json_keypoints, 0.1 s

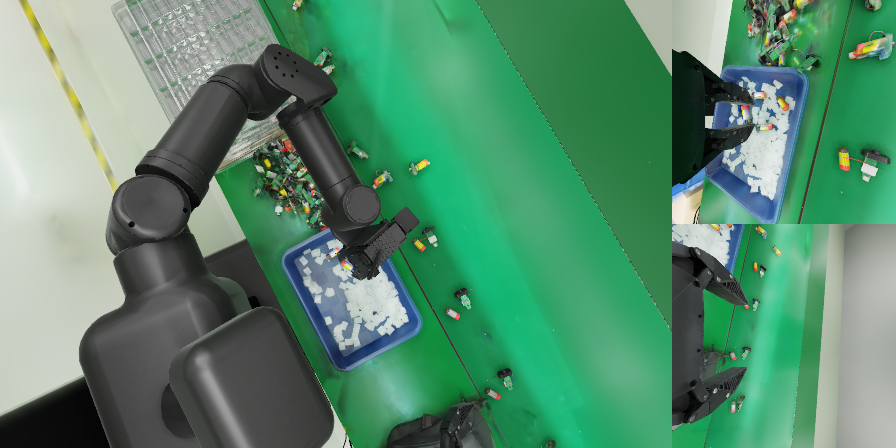R 371 -332 234, 78 22 -59, 27 -96 0, 108. L 231 55 71, -26 -9 -96, 33 -95 0, 39. Camera 207 89 1047, 3 7 -100, 93 -38 0
{"right": {"points": [277.6, -358.1, 304.2, 353.8, -270.3, 233.6, 388.3, -393.6, 233.5]}, "left": {"points": [261.8, 66.2, 186.7, 240.5, 27.4, 71.3, 221.2, 83.4, 71.2]}}

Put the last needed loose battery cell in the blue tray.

{"left": {"points": [231.4, 45.8, 173.9, 202.4, 25.5, 58.8, 196.3, 44.6, 58.7]}}
